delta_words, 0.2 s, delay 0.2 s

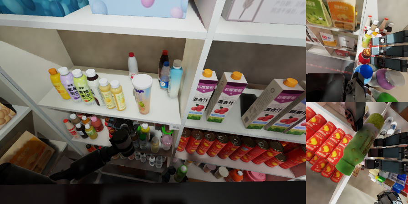R 163 875 214, 49 10 87, 87 6 -50, 27, tips -112 -60 135, -119 -122 124, -81 -124 122, -49 -131 117. L -206 769 442, -42 83 -38, -75 -8 66, 53, tips -111 62 133, -115 121 139, -92 141 134, -67 159 126. Base. Camera 951, 0 74 68, 100 0 0

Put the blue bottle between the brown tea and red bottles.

R right 0 close 2t500500500i500500501m500500501r500501500 L left 1 up 13 near 5 tipaway 0 close 1t500500500i500500500m500500500 B500500500
